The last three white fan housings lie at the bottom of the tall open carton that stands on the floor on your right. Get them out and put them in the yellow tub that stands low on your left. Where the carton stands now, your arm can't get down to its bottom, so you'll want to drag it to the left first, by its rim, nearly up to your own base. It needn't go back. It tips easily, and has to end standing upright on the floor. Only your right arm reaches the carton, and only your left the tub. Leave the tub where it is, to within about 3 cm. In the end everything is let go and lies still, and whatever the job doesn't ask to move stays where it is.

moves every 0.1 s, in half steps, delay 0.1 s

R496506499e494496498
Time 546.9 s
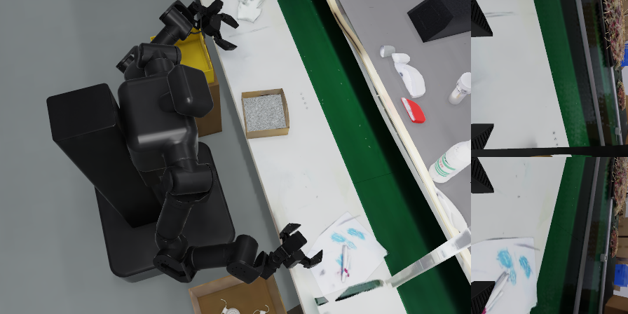C567 R571900335562559551562502422108e448879318 L506905552580560494494499400108e400886497

R483524494496502505500e480488491
R464550486492506512500e462474481
R444570484491506516500e446458472
R423588477489506522500e433444468
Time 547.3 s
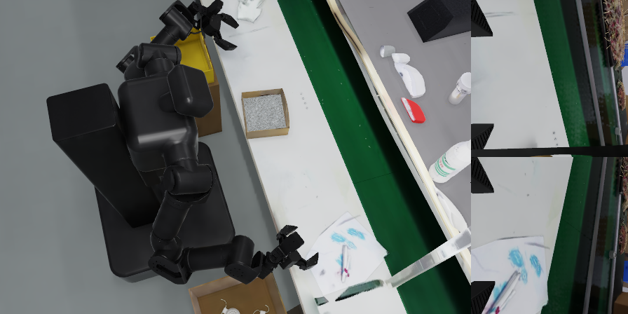C567 R566906333561563547560502420108e443876315 L506905552580560494494499400108e400886497

R402598470485508527500e428428464
R385600467484510529500e426412461
R367600461484512531500e430400463
R353594454483514534500e438390465
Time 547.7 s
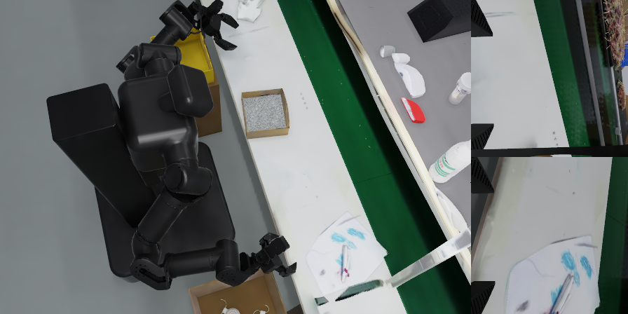C567 R547925327553577535552503415108e429861309 L506905552580560494494499400108e400886497

R345582452483514534500e451386469
R344568450483514532500e462386475
R346554450483514532500e475392479
R357538454484512531500e487402483
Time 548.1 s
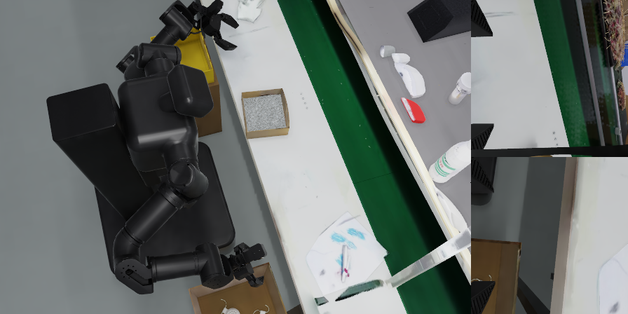C567 R518940316538591520541503409108e420839303 L506905552580560494494499400108e400886497

R380524461486510525500e494418487
R409514470489508520500e498438493
R442508485494504513500e499464496
R477502495e501484498
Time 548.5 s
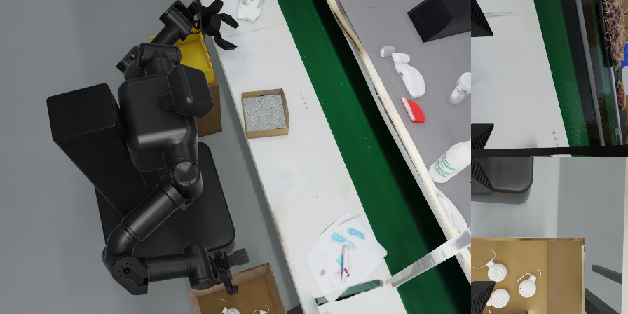C567 R497944309524597509534500406108e418825301 L506905552580560494494499400108e400886497

R493500502
hold
hold
hold
R503524499500502500462
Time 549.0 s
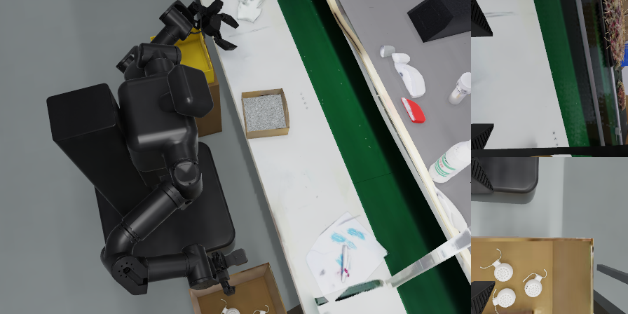C567 R495944308523597508533500406108e418824300 L506905552580560494494499400108e400886497

R503548497501502498462
R503566499501502498460
R500574500502502501460
R501546503502502501460
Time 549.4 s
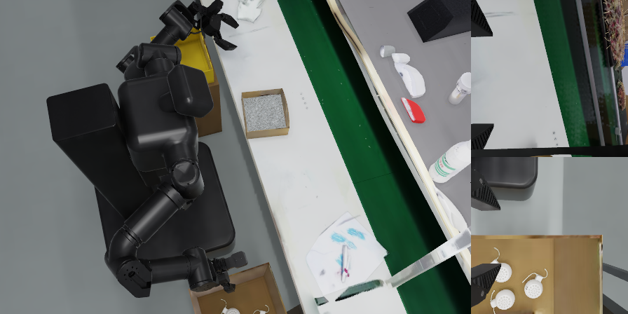C567 R495954307524597507532499405067e420829300 L506905552580560494494499400108e400886497

R501526503500502500468
R502524501500500500481
R499516502502500501462
R499506502500500500467
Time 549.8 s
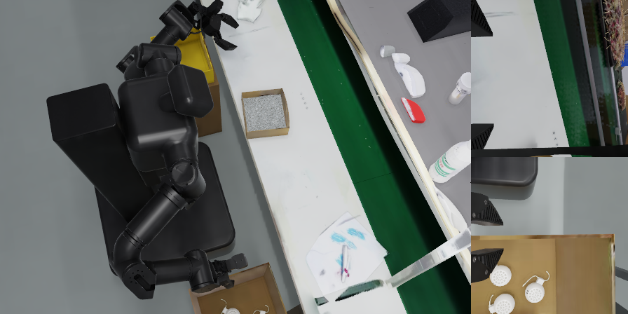C567 R495960308523597508532500405027e422834299 L506905552580560494494499400108e400886497

R500500500500500500479
R499500502500500500495
R500500500500500500495
R500500500500500500495
R497496510
R493494521
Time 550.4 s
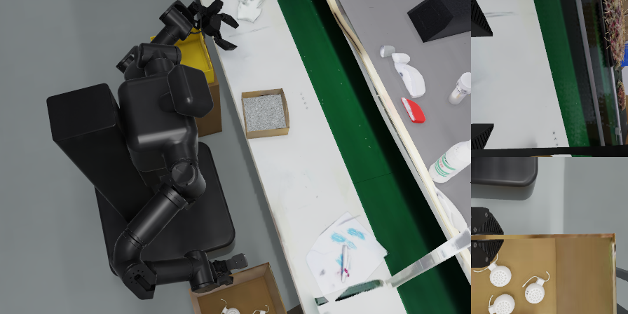C567 R495961308523597508532500405005e422834299 L506905552580560494494499400108e400886497

R488494536
R489496547
R485496558
R483496566
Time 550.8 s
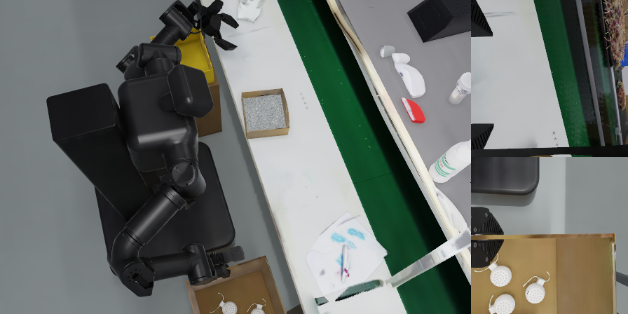C567 R491960316522597508531500405005e420835301 L506905552580560494494499400108e400886497

R484496570501502498495
R485496571
R486496569
R486496569
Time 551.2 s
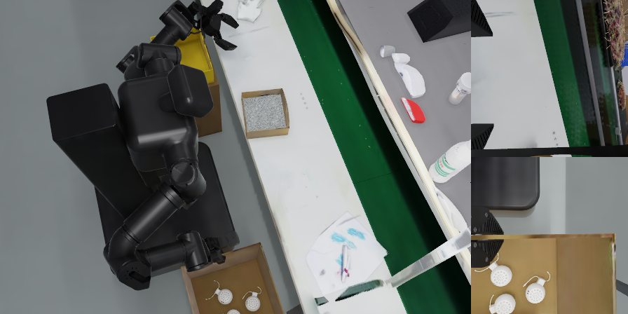C567 R487960329522597507530500405005e416837305 L506905552580560494494499400108e400886497

R485496571
R485496571501502498495
R486498563
R489498553
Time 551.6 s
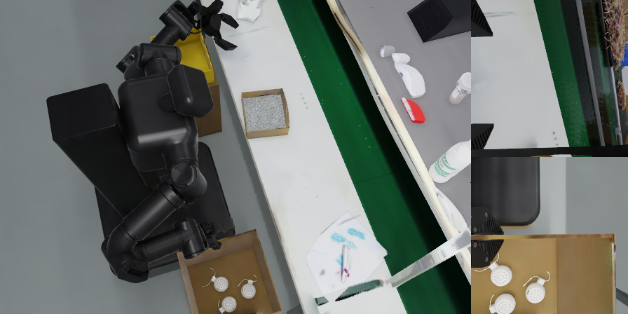C567 R482960343523597507530500405005e414840308 L506905552580560494494499400108e400886497

R493500540
R495500534
R498500525504500499540
R501498517504500499540
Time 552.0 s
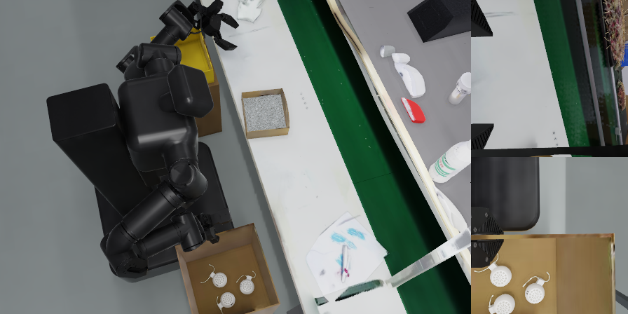C567 R481960348523597506530498404009e412842311 L506905552580560494494499400108e400886497

R499498508502500501537
R498498506502500501519
R500482506502502501508
R499466504e502476488
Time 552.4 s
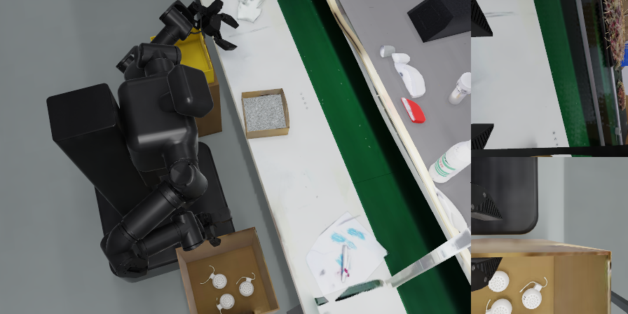C567 R481960350523597507529500404048e412842311 L506905552580560494494499400108e400886497

R500446500e501460484
R501434498
R501438498
R501446496
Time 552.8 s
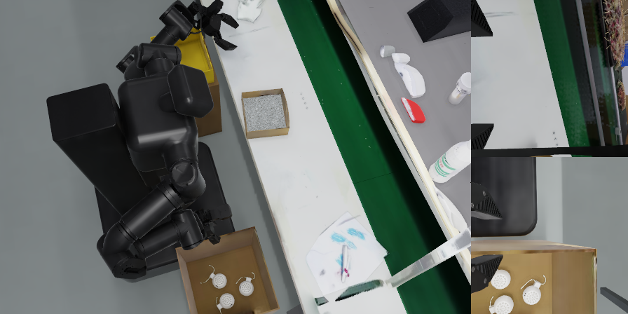C567 R481949351523597507529500404050e412835309 L506905552580560494494499400108e400886497

R500470494
R500490494e505486491
R497500495e507494492
R499502496
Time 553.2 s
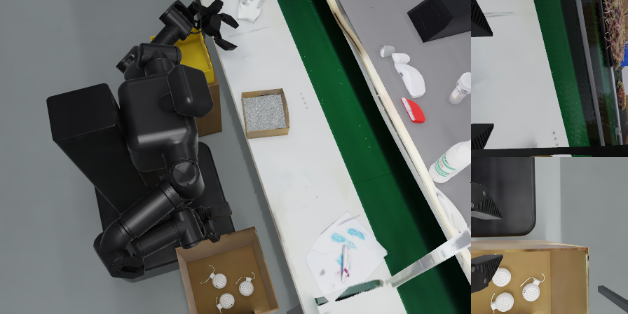C567 R481943351524597507529500404050e411831308 L506905552580560494494499400108e400886497

hold
hold
hold
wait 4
R507506477508502502540
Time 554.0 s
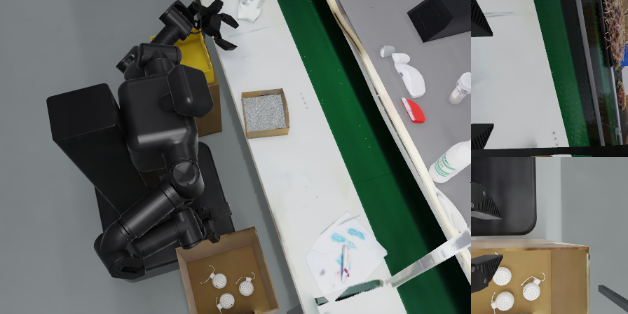C567 R481944350523597507529500404050e411830308 L506905552580560494494499400108e400886497

R515514454514506502540
R520520426511508504533
R514522425513510506516
R518520426511510504506
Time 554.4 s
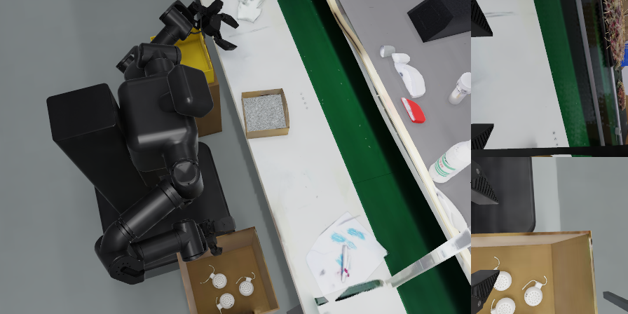C567 R483947342521596517525512404089e413828306 L506905552580560494494499400108e400886497

R514528431511510506500
R511536434508512507500
R513536439508512507500
R507546452504510506500
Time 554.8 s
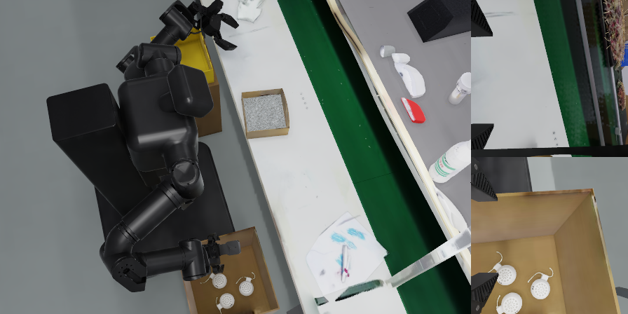C567 R485953329518595524516521404093e416830303 L506905552580560494494499400108e400886497

R503560459497510503500
R497560476499510504500
R495564484497508503500
R496568486493506502500
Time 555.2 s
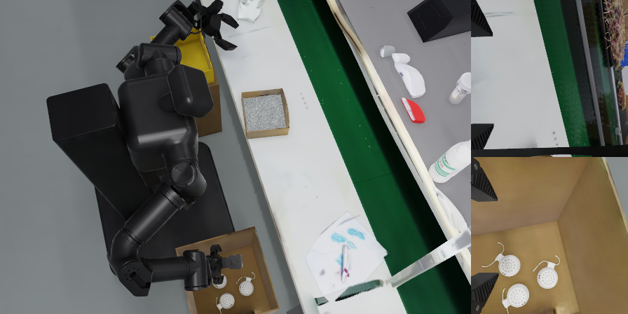C567 R486964321517596522509520403093e419838302 L506905552580560494494499400108e400886497

R494566494492506504500
R495566496491506501500
R492570498491506501500
R487570500493506502500
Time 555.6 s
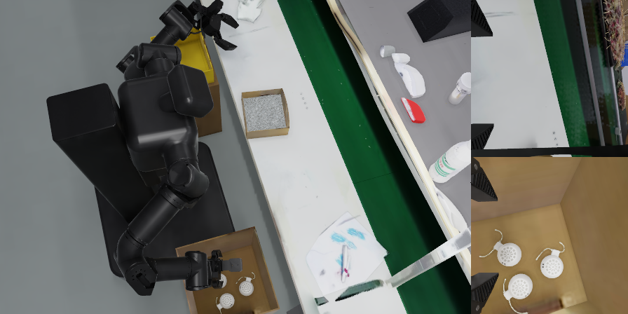C567 R485978317516598514504513401093e422847305 L506905552580560494494499400108e400886497

R490568497492506499500
R489570496489506501500
R487568500491506501500
R492568499491504501500
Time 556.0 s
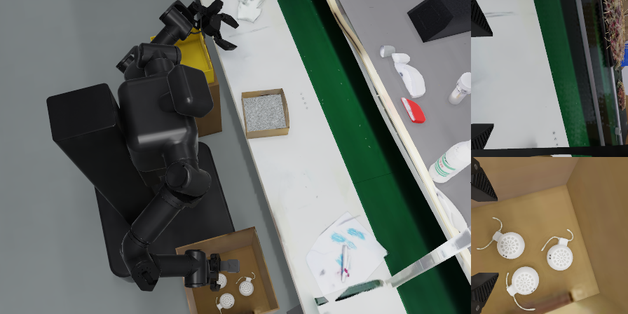C567 R483992315516599506500506400093e424857310 L506905552580560494494499400108e400886497

R491570495491504501500
R492562498494504500500
R495540503
R497532503497502501500
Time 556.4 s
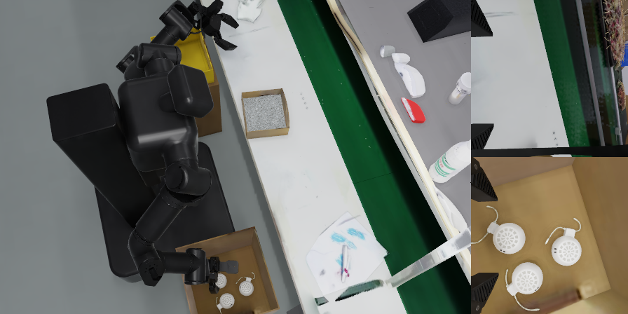C567 R481999313516599499498500400093e427866315 L506905552580560494494499400108e400886497

R499534502
R499532504498502499500
R499526504
R498522506
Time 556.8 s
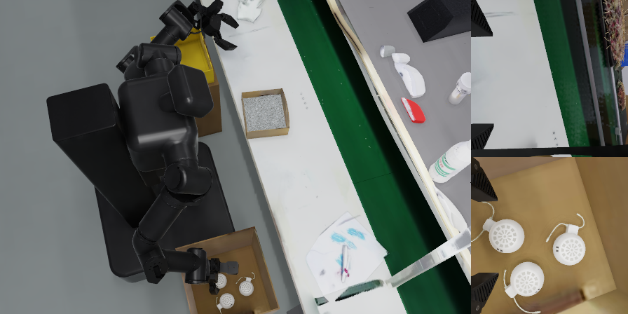C567 R481999312516599497497498400093e429870317 L506905552580560494494499400108e400886497

R499518504499500502500
R498516506
R498514506
R496512505e511504497
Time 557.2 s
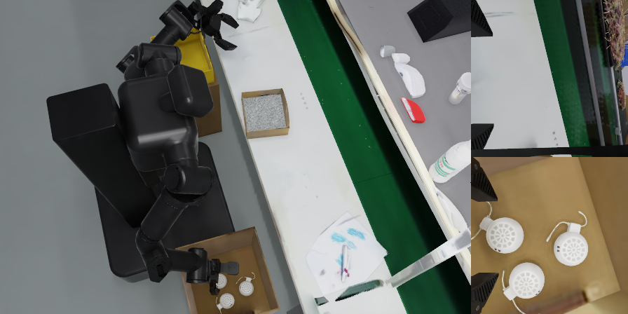C567 R481999312515599496496497400093e432873319 L506905552580560494494499400108e400886497

R499512504498500499500e511504497
R498512499
R498508506
R498502506
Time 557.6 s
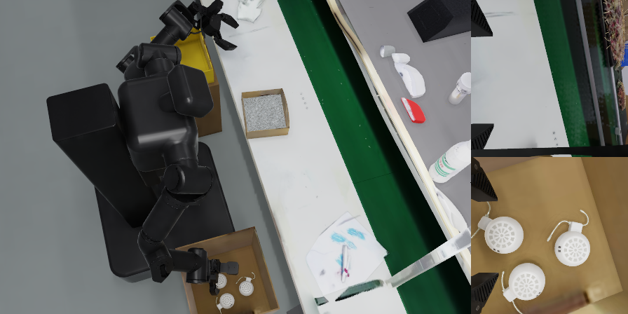C567 R481999312515599495496496400093e433874319 L506905552580560494494499400108e400886497

R498500506
R499500504
R497502503
R497502503
R497500503
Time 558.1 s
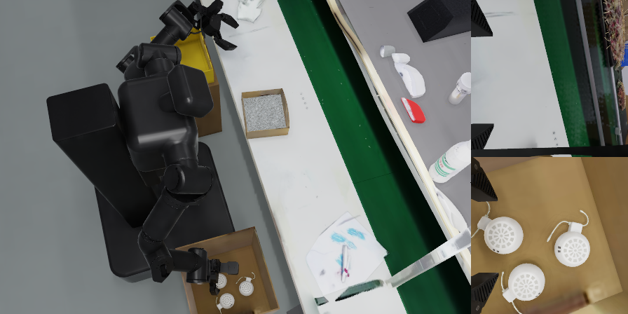C567 R481999312515599495496496400093e434874319 L506905552580560494494499400108e400886497

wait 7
R502518501500502500500
R504536501
R508550502502504501500
R510556501
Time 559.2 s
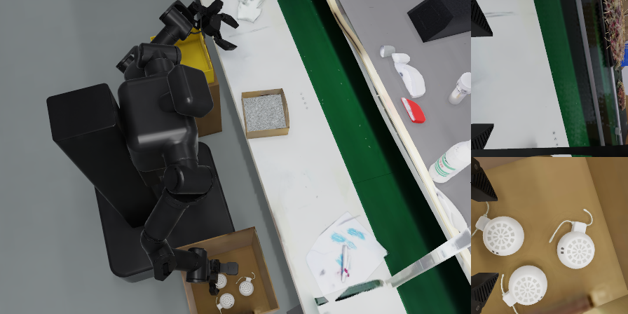C567 R481999312515599496495496400093e436877321 L506905552580560494494499400108e400886497

R513554500
R512550502
R513536500
R508524501
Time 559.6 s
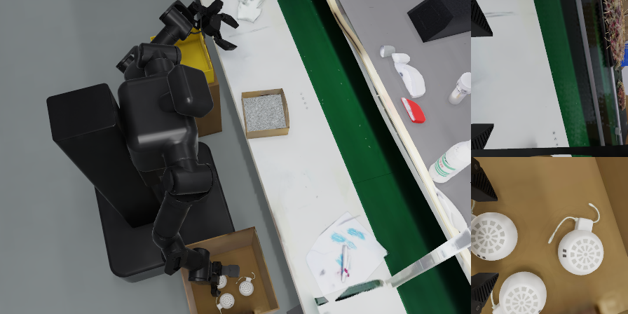C567 R482999312515599496494497400093e445884327 L506905552580560494494499400108e400886497

R506510500500500500460
R503502503500500500460
R502498501500500500460
R500498500500500500472
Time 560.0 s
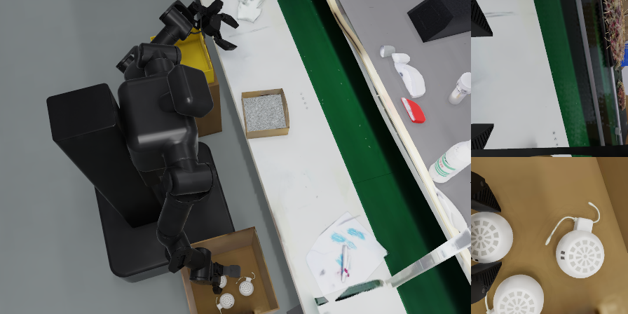C567 R483999312515599496494497400067e449886329 L506905552580560494494499400108e400886497

R499494497500500500475
R501490498500500500475e495490482
R503466497502502501475e475472460 L503502484503506499500e487492502
R504446499 L508502469504510499500e484492499
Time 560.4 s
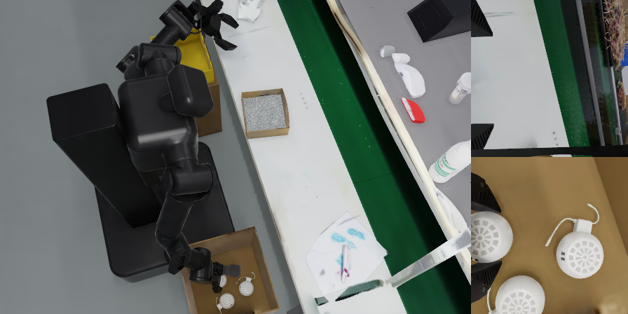C567 R483999313515599496493497400066e447884327 L506905552580560494493499400108e400886497

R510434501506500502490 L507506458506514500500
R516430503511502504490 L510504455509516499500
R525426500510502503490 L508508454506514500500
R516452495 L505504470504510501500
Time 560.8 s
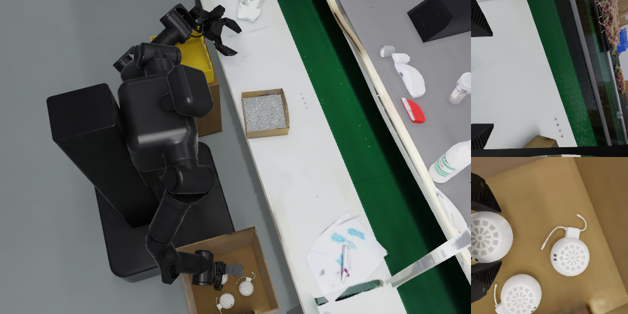C567 R485999315512599502492503400064e440876317 L508906544579560489484504401108e397885496

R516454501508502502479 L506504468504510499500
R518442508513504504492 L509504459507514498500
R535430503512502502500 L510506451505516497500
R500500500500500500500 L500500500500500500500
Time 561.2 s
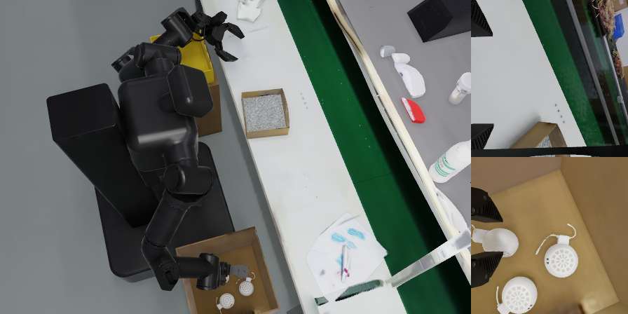C567 R489999317510599510490511401041e438870311 L510906536579559485475508404108e395884495

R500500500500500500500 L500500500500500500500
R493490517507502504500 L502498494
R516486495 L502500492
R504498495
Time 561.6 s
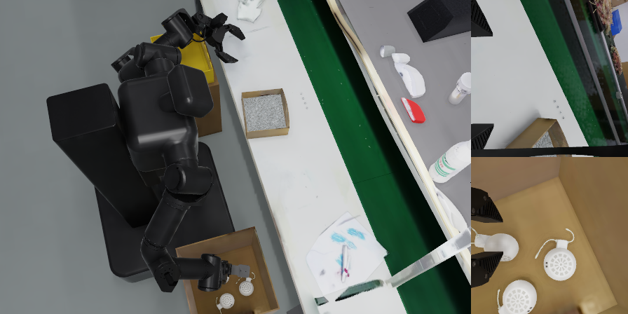C567 R489999318509599511489512401041e438869310 L510906535579559484474509404108e395884495

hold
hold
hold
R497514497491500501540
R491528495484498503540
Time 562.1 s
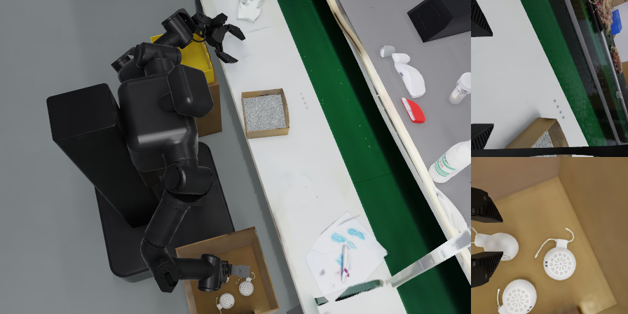C567 R489999317509599510489511401045e438869310 L510906535579559484474509404108e395884495

R485538508484498505533
R486542506479498506515
R489546507479498506505
R491546508482498505500
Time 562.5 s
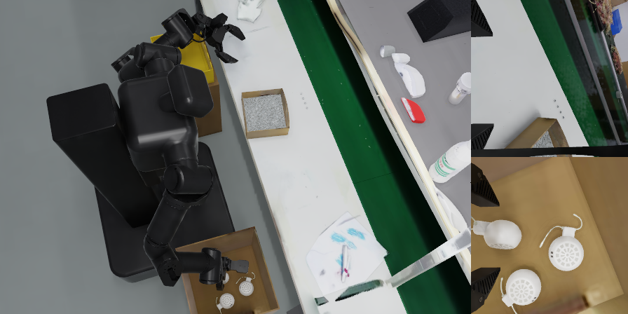C567 R486999316505600495491495401082e440875316 L510906535579559484474509404108e395884495

R496552505491500501500
R496554505
R497536501
R501530503
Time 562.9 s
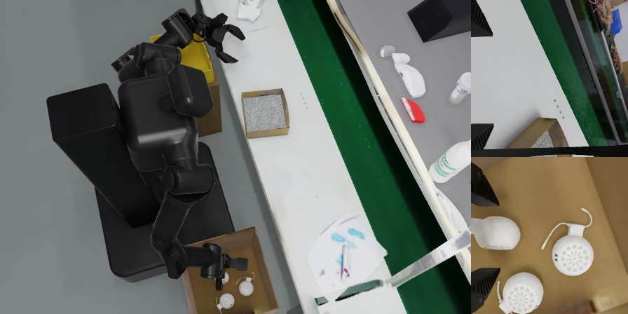C567 R485999315504599489491489401083e445881322 L510906535579559484474509404108e395884495

R504530501
R501528503
R501522504
R501516504
